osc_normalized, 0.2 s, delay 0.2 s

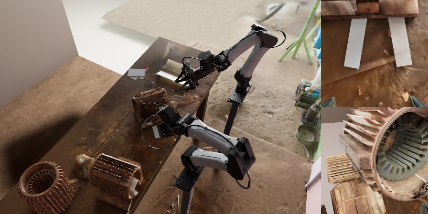R 259 -7 185, 58 72 -38, -22 -31 -93, 68. L 188 236 121, 49 -35 -80, -58 -81 0, 53. Camera -186 859 1093, 37 -56 -75, -84 -54 -1

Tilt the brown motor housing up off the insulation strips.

[0.040, 0.058, -0.007, 0.004, -0.002, 0.004, -0.37, 0.035, 0.006, -0.059, 0.001, 0.000, -0.019, -0.06]
